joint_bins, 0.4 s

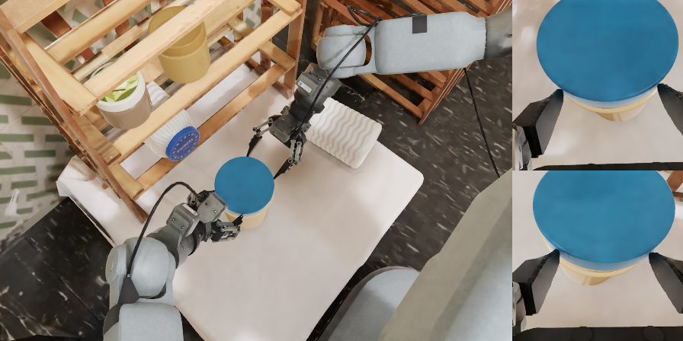R joints -27 35 -30 88 20 -3 -51, 432 -106 163, 10 70 -71, 99 -1 13, 77. L joints 27 -47 30 -90 -15 13 48, 433 11 160, 8 -70 -71, -99 1 -12, 77. Camera 179 222 1057, 26 -32 -91, -77 -63 0

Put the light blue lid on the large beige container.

136 139 125 109 135 120 108 193 120 118 130 149 119 133 146 193
